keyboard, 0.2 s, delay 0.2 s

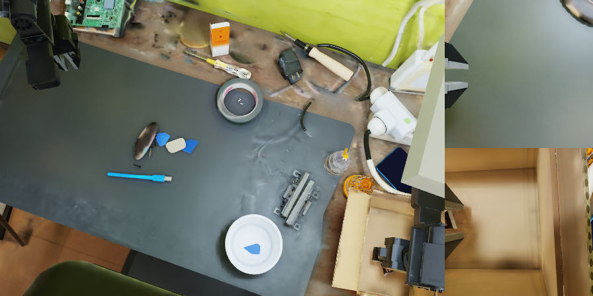R 329 834 4, 0 100 0, 97 0 -23, 27. L -323 768 405, 0 100 0, -98 0 -21, 15. Camera 873, 0 96 27, 100 0 0

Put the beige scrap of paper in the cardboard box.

R> d1 r43 w1 z28
